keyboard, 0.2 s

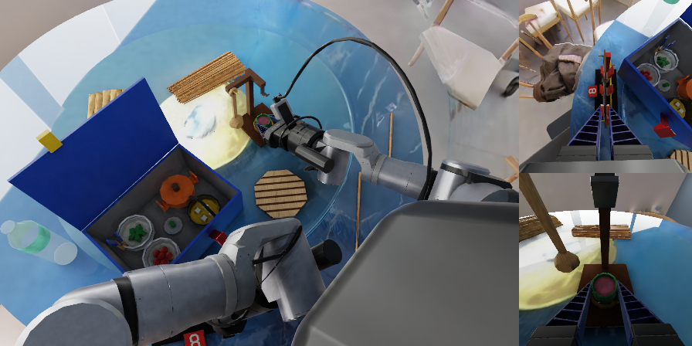R 13 790 582, -61 38 70, 75 0 66, 45. L -105 679 61, -57 82 -11, -22 -2 97, 15. Camera 825, 0 89 46, 100 0 0

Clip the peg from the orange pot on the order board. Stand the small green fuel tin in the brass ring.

R> x41 L> x12
